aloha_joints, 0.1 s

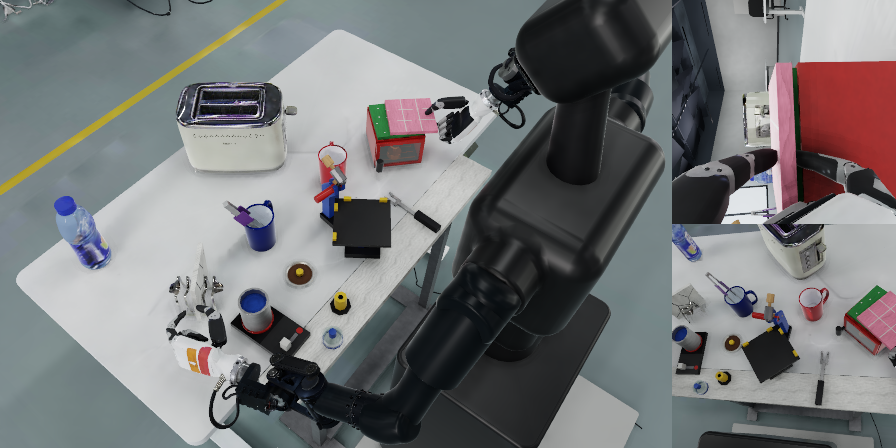R joints 30 -61 26 81 64 -19 -24, 423 -353 115, 92 39 -11, -10 -4 -99, 10, tips -16 117 201, -18 150 206, -23 117 143, -43 121 142, -62 127 142. L joints -6 18 -80 -54 58 10 -23, 470 410 115, 76 -65 1, 65 76 0, 28, tips 1 121 183, 6 175 185, 14 135 130, 34 139 128, 53 146 128. Camera -84 644 1135, 37 -46 -81, -78 -63 0
[-0.100, 0.309, -1.390, -0.947, 1.015, 0.170, -0.396, 0.29, 0.001, 0.121, 0.183, 0.006, 0.175, 0.185, 0.014, 0.135, 0.130, 0.034, 0.139, 0.128, 0.053, 0.146, 0.128, 0.520, -1.065, 0.458, 1.420, 1.110, -0.329, -0.416, 0.09, -0.016, 0.117, 0.201, -0.018, 0.150, 0.206, -0.023, 0.117, 0.143, -0.043, 0.121, 0.142, -0.062, 0.127, 0.142]

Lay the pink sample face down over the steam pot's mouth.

[-0.064, 0.330, -1.407, -1.025, 0.977, 0.148, -0.317, 0.35, 0.001, 0.122, 0.183, 0.006, 0.175, 0.185, 0.014, 0.135, 0.130, 0.034, 0.139, 0.128, 0.053, 0.146, 0.127, 0.526, -1.094, 0.468, 1.451, 1.119, -0.350, -0.418, 0.00, -0.016, 0.117, 0.201, -0.018, 0.150, 0.206, -0.023, 0.117, 0.143, -0.043, 0.121, 0.142, -0.062, 0.127, 0.142]
